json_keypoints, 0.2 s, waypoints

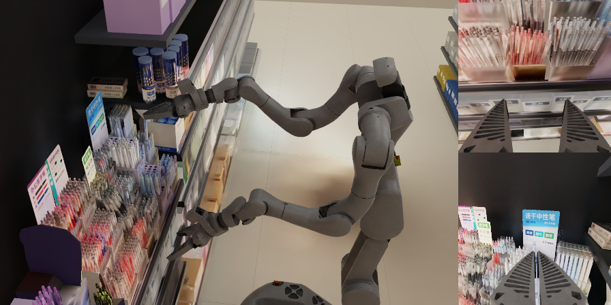R 686 -59 412, 90 36 -23, 37 -93 2, 5. L 524 224 24, 76 -1 -65, -2 -100 -1, 119. Base. Camera 89 1535 1385, 14 -81 -56, -99 -17 0
{"right": {"points": [577.1, -101.7, 439.5, 681.2, -47.2, 412.0, 690.3, -69.9, 412.5]}, "left": {"points": [433.4, 225.1, 102.2, 523.1, 154.6, 23.6, 525.8, 293.2, 24.5]}, "base": [0.0, 0.0, 0.000]}

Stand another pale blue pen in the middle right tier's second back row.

{"right": {"points": [577.8, -103.1, 395.3, 683.1, -50.4, 369.9, 690.5, -68.9, 370.2]}, "left": {"points": [433.5, 225.1, 102.3, 523.1, 154.6, 23.6, 525.8, 293.2, 24.5]}}
